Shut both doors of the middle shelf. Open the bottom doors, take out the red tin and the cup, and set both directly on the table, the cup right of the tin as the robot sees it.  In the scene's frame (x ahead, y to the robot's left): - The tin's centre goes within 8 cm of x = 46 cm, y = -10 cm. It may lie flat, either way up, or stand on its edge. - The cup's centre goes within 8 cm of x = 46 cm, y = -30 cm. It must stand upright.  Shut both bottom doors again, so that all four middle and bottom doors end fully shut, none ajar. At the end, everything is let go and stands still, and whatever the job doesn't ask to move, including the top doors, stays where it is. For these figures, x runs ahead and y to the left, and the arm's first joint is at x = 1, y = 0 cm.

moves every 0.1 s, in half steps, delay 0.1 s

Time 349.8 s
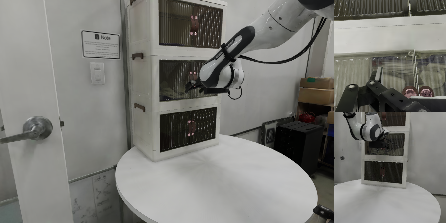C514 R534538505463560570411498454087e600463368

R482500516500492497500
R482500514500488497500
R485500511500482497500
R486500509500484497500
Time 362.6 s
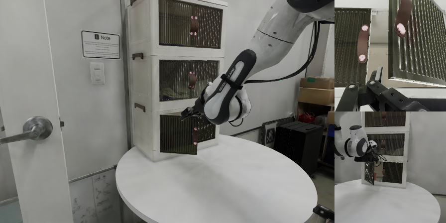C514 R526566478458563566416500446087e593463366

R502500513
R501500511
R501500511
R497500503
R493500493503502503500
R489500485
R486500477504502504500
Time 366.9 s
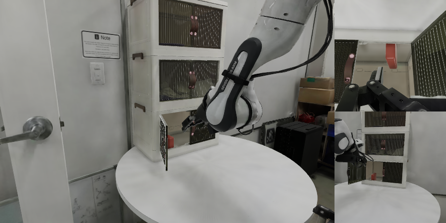C514 R526571451462570561416501447087e587453353

R483530600509508508500
R483530606508510510500
R483528611510510509500
R487526598508508510500
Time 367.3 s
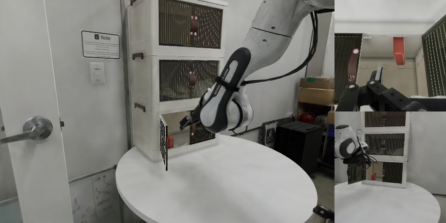C514 R524573462463567564414501449087e585459359

R486528590508508510500
R487526580506508508500
R485524573506508508500
R485520565505506507500
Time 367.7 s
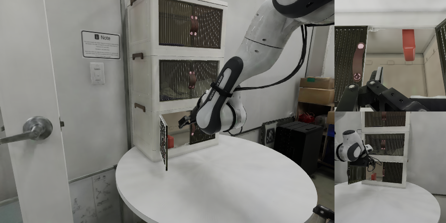C514 R524575473463564567413501451087e583465365

R487520556505506507500
R490518547503506506500
R491518543503506506500
R492518539503506506500
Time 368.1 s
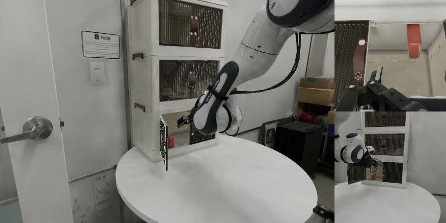C514 R523576479463563569412501452087e583470367

R493516537503506506500
R493516537503506506500
R493516532502506504500
R496516526502504504500
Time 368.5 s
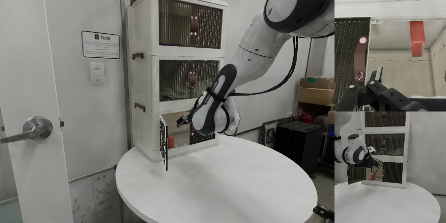C514 R523577482463562570412501453087e582472369

R495514520502504504500
R495512517502504504500
R495512514
R495512514
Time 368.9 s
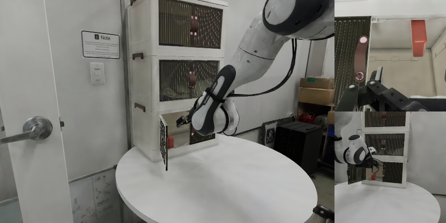C514 R522577483464562570412501453087e582473370

R496512513
R496512513
R496512513
R496512513
R496512513
R496512513
R496508510
R495504506
R496498502
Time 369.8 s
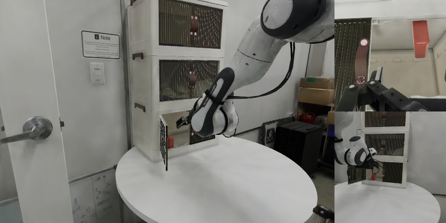C514 R522579485464562570411500454087e581475370

R496496502
R496494499
R496496499
R496496499
R496496499
R497496497
R497496497
R497496497
R497496497
R484496526
R473496554
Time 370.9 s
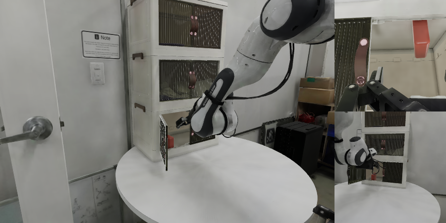C514 R522579485464561570411500454087e581476371

R469496564
R467500575
R467504573
R471506568
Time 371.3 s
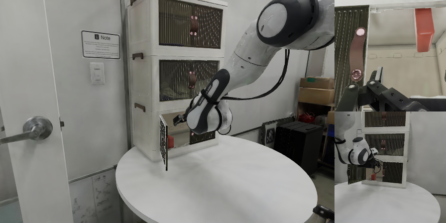C514 R518577493464561571411500454087e580479373

R473506559500502500500
R478506548
R492506536
R503506527
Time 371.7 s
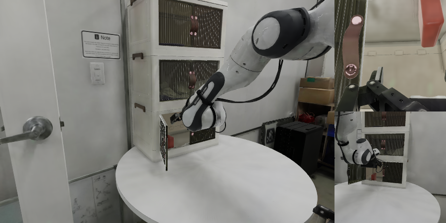C514 R515578500464560571411500455087e579485375

R512504522499504501500
R518504519
R522502517
R523502516
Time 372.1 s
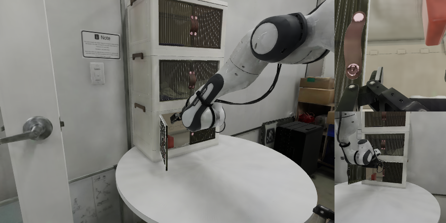C514 R516578503464560572410500456087e579487376

R519502515497502500500
R510502509
R509502508
R509502508
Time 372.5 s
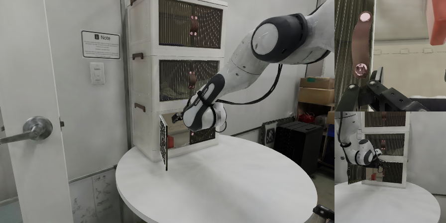C514 R518578504465560572410500457087e580488376

R509502508
R509502508
R509502508
R510502507
R509502505
R509502505
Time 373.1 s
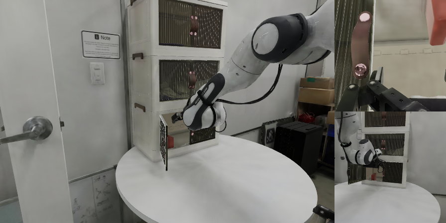C514 R518578504465560572410499457087e580488376

R510502504
R510502504
R510502504
R510502504
R525502485
R538502464
R558502442500504500500
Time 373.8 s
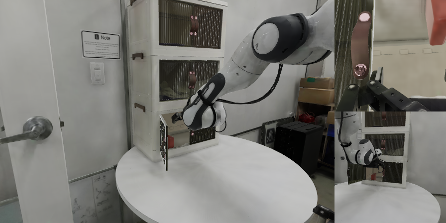C514 R518578504465560572410499457087e580487376

R577502421
R577498424497506497500
R591494423496508496500
R601488424496510496500
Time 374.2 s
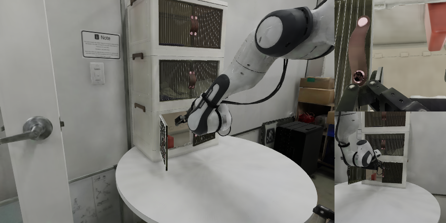C514 R522580497464559572410498457087e582483375

R611484422496512496500
R594482437497510497500
R599480444496512496500
R605478452496512496500
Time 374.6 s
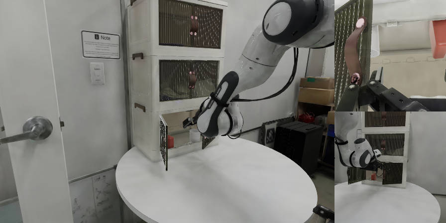C514 R533581490467561572408498460087e586477373

R614478454494514495500
R599476462496512496500
R601476472497514497500
R601474481498514496500
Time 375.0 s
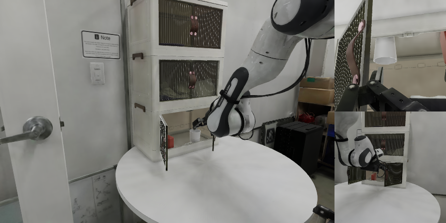C514 R546582486472564572406498465087e590471372

R604474483500514497500
R580472486500510497500
R579472493501510499500
R579472499503512500500
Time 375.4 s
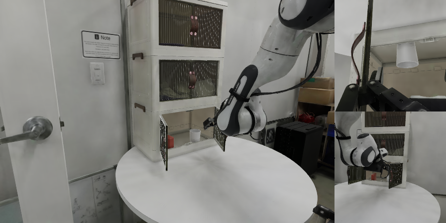C514 R560582486478566572404499472087e594469371

R575472500503512500500
R532488513503504500500
R483504522503496500500
R448518531501490501500
